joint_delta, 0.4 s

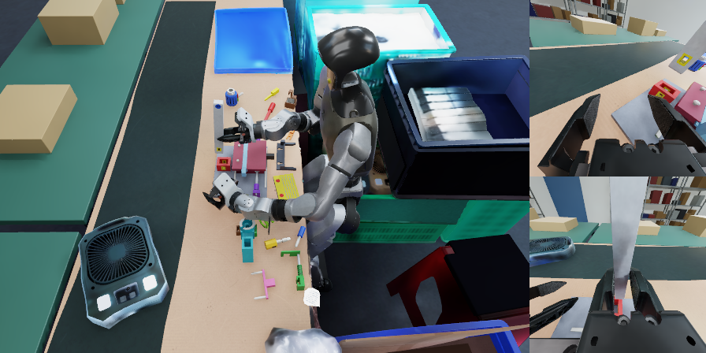R joints -24 0 25 -26 15 44 -43, 358 -49 151, 98 -4 -17, -4 -100 3, 18. L joints -47 46 -60 28 -68 -10 -21, 389 70 60, 67 -69 -28, -68 -72 16, 68. Camera 260 737 948, -3 -61 -79, -100 5 0

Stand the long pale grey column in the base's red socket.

R506516505513505502493482 L500500500500500500500501
